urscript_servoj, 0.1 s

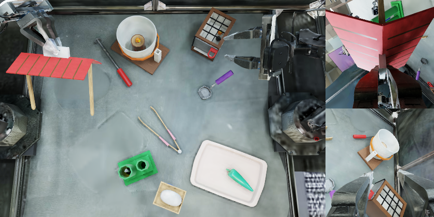R joints -55 -37 57 76 40 -133, 170 -192 232, 19 89 -42, 80 11 59, 37. L joints 64 -6 14 -53 111 -133, 127 215 316, -73 -48 -50, 61 -10 -79, 10. Camera -122 -7 845, 21 -2 -98, -1 -100 2
servoj([-0.9640, -0.6481, 0.9987, 1.3218, 0.7018, -2.3242]) # right
rq_move(110) # right
servoj([1.1229, -0.1063, 0.2462, -0.9293, 1.9329, -2.3175]) # left
rq_move(218) # left

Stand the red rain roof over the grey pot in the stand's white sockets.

servoj([-0.9322, -0.6244, 0.9970, 1.5505, 0.6330, -2.3623]) # right
rq_move(106) # right
servoj([1.0353, 0.0215, -0.0237, -0.8764, 1.8954, -2.2525]) # left
rq_move(255) # left
